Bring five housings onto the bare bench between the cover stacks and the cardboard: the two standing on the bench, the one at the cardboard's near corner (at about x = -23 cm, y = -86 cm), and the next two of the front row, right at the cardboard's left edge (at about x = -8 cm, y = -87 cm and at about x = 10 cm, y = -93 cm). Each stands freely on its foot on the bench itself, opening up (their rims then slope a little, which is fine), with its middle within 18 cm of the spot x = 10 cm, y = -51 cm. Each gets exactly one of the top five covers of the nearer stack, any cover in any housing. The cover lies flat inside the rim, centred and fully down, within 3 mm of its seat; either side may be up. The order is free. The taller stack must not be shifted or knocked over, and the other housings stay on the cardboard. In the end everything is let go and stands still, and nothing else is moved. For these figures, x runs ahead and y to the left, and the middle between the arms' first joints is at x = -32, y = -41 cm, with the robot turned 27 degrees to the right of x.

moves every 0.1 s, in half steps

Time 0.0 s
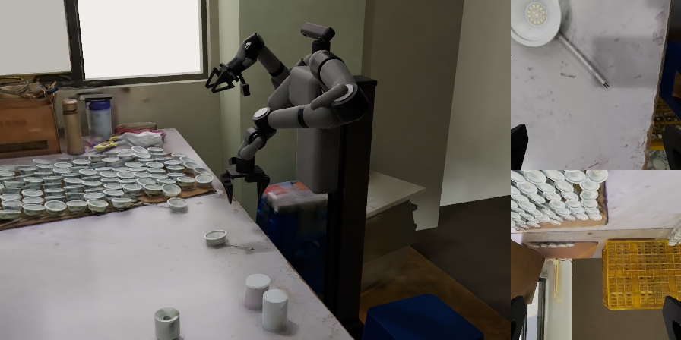C519 R460598760424560474532498405090e538614825 L494663657498600500594502534089e563578623

L498502496e500500500
L492504490e500500500
L487510480502502499500e499502498
L480516468504502498500e499504498
L473520455505500497500e498506496
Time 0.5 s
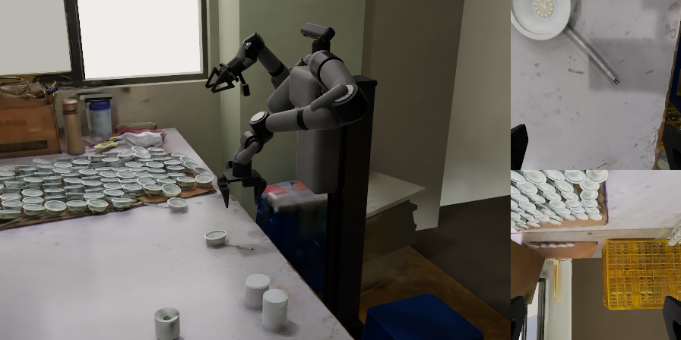C519 R460598760424560474532498405090e538614825 L491666652498600501595501533089e563578622

L472524445507500496500e498508496
L473524437509500495500e498508496
L475524429510500497500e498508496
L477524421510500497500e498510496
L482522414510500497500e498510496
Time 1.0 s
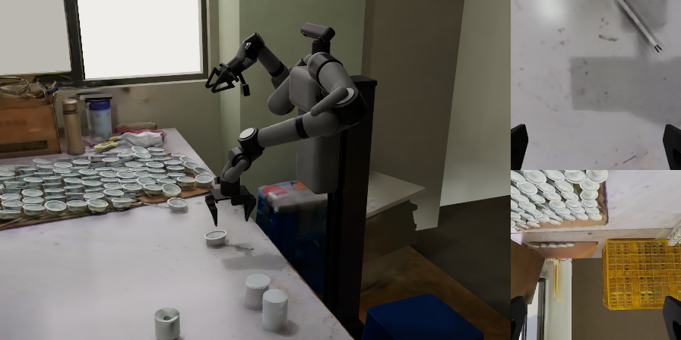C519 R460598760424560474532498405090e538614825 L485671636501600507595497532089e563580622

L489518406512500498500e498512496
L495512403513500500500e498512496
L503508398512498500500e498512496
L512506398512498500500e498512496
L520502400512500500500e498514496
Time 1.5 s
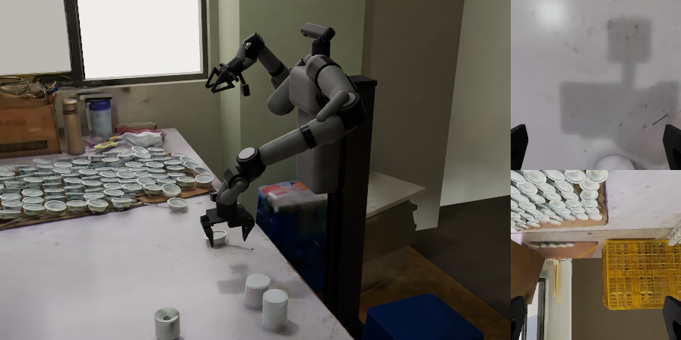C519 R460598760424560474532498405090e538614825 L484674607501599517595494532089e562583621

L529496400513500502500e498514496
L535494410512500505500e498514496
L543492415510498506500e499512498
L547490424510500506500e499512498
L552488428507500505500e499512498
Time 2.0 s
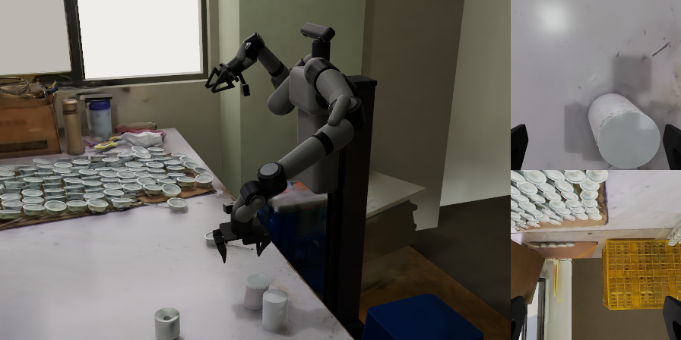C519 R460598760424560474532498405090e538614825 L494673586497597524595495531089e562585620

L551488440507500505500e501512497
L549490453508500507500e499510498
L546492459506498506500e499508498
L540492469503500505500e502506499
L529490477503502505500e502506499
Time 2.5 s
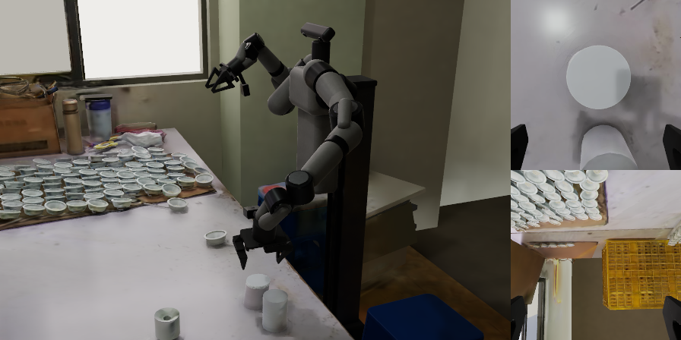C519 R460598760424560474532498405090e538614825 L506670573493596528595498531089e562588620

L524492482e500504500
L515496490e500502500
Le500500500
L496496502
L496496502
L496496502
L496496502
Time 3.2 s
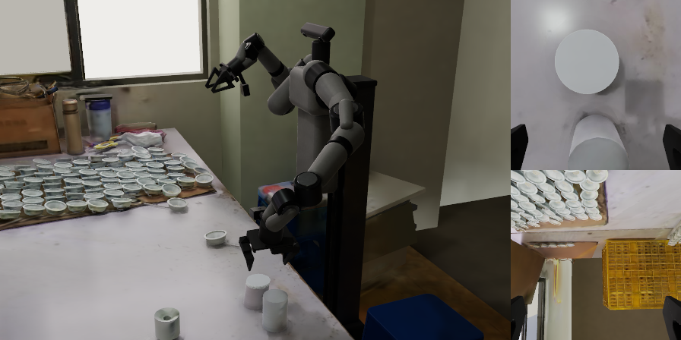C519 R460598760424560474532498405090e538614825 L510670570492595529595499531089e562588619

L496496502
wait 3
R498500501e500500500
R495500503497502499500e497502499
R489498504495502498500e496502500
R481496508492504498500e491504500
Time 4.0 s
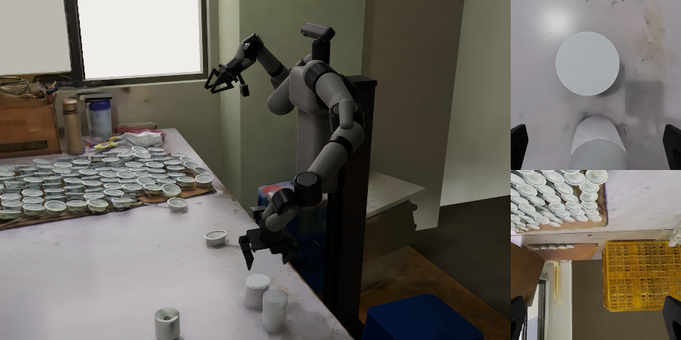C519 R459599760425561473531497405090e537614825 L510669571492595529595499531089e562588619

R474492512489506497500e488504500
R467490516485508497500e486506499
R462490518484510495500e483508498
R458492519481510494500e478508498
R452492520480512493500e476508497
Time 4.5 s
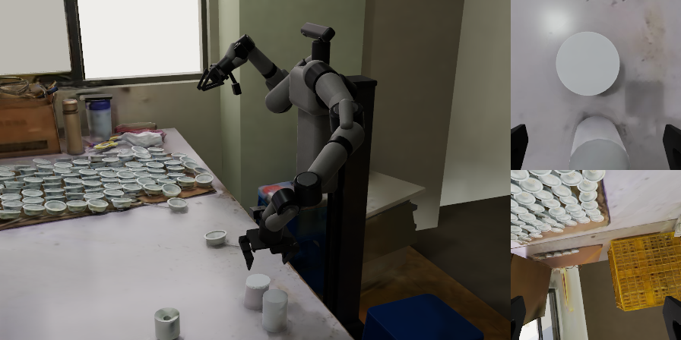C519 R450599763428562469525482405090e532615824 L510669570492595529595499531089e562588619

R450496521479512491500e475510496
R445498521479512491500e473510497
R444500522477514492500e472510495
R440506519478514489500e469510494
R440510515477514487500e467510493
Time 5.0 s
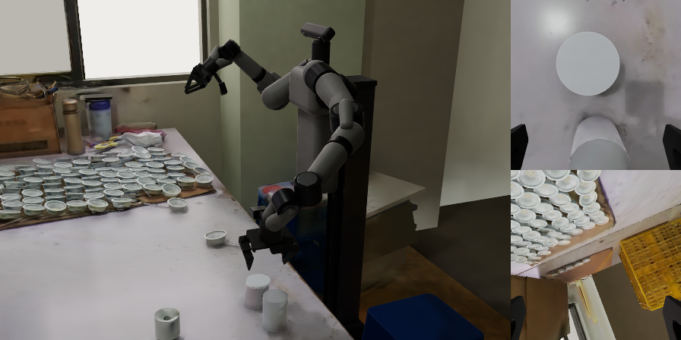C519 R437602767432564464513463408090e525618823 L510669570492595529595499531089e562588619

R436514512478514485500e464508492
R437520510477512483500e463508491
R438526504479512482500e462506489
R439530497481512481500e461506487
R441536489484510479500e458504486
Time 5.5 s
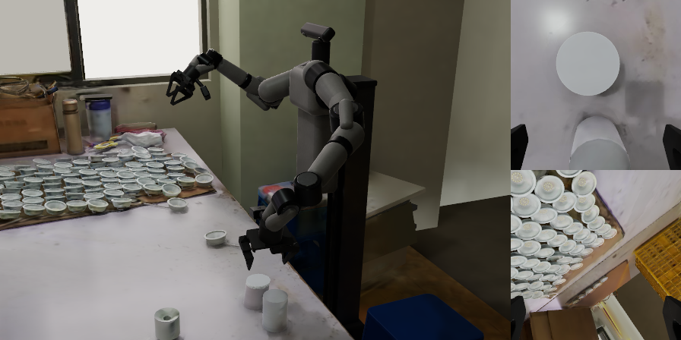C519 R423610766439568459498447415090e516619821 L510669570492595529595499531089e562588619

R443540483484510479500e457502485
R448544476487508480500e459500484
R455550468490506478500e459498484
R460552460492506477500e458496482
R466552455495506478500e459494479
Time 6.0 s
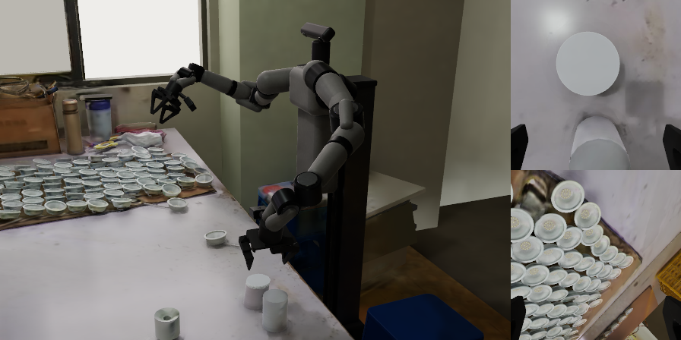C519 R411627757455576454480441422090e505619817 L510669570492595529595499531089e562588619

R473556451496504477500e459492479
R483560448501502477500e461488478
R489560447504500477500e462486477
R497558445507498480500e462486477
R502558446510498481500e464484476
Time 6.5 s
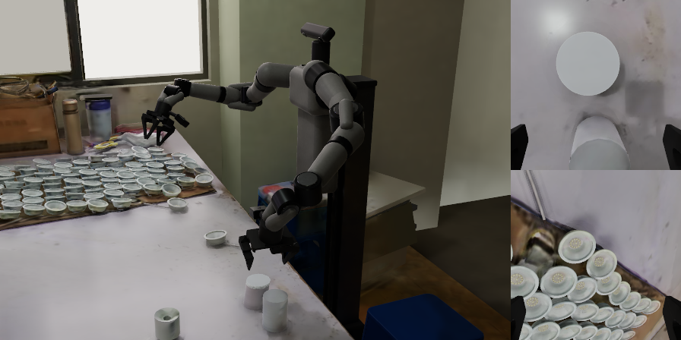C519 R410645742473586456469449420090e496616811 L510669570492595529595499531089e562588619

R511558449513498482500e467482477
R515558453514498483500e470480478
R521556459515496485500e472480479
R524554464517496486500e474480478
R525550470519496489500e477478478
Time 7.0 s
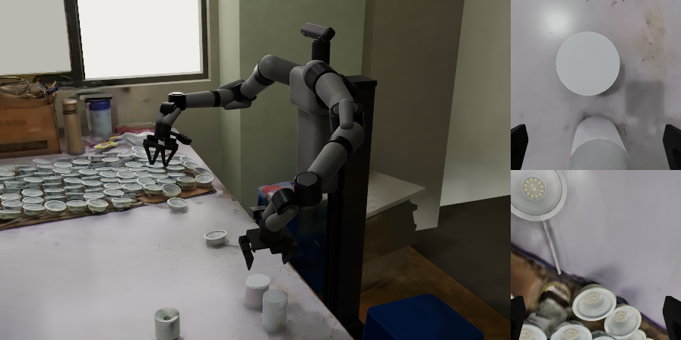C519 R416661732488593466466464413090e490612806 L510669570492595529595499531089e562588619

R526548477520496491500e480478479
R528544485520494491500e481478481
R527542492519494494500e483480482
R525538495519496497500e487480484
R523536501519496497500e487480484
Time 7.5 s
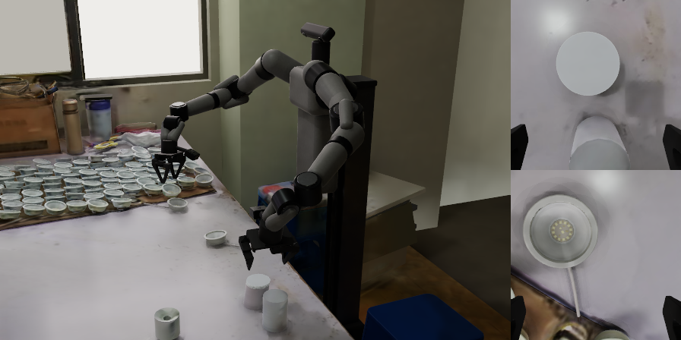C519 R426675728498599485469485406090e485607802 L510669570492595529595499531089e562588619

R520530503517496498500e488482486
R515524506516496500500e491484487
R514520508516496500500e492486489
R512518509513498500500e492488490
R507514508509500500500e493490492
